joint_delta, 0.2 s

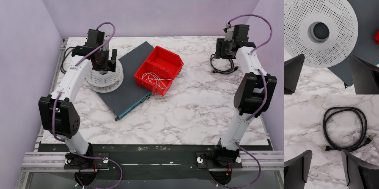R joints -10 115 98 -31 -6 -6, 516 -376 131, 66 -1 -75, -2 -100 0, 58. L joints -13 96 91 -50 -4 -4, 401 230 184, 56 -6 -83, -11 -99 -1, 86. Camera -164 45 948, 48 0 -88, 0 -100 0

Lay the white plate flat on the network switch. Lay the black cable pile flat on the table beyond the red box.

R499474461522483492501 L539425439538531540501
